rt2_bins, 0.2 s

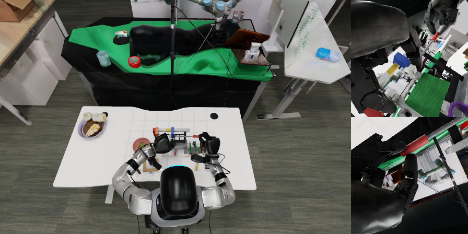R 365 -163 182, 80 44 -42, 49 -7 87, 13, tips -8 77 126, 2 97 123, -44 50 62. L 360 38 167, 77 -9 -64, 11 99 -1, 67, tips -18 -46 127, -20 -126 126, -52 -47 58. Camera -146 11 1138, 57 -3 -82, -7 -100 -1

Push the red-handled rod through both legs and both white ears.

0 128 135 128 128 128 128 255 128 128 128 128 128 128 128 128 128 128 128 128 128 128 128 197 128 128 128 128 128 128 128 128 128
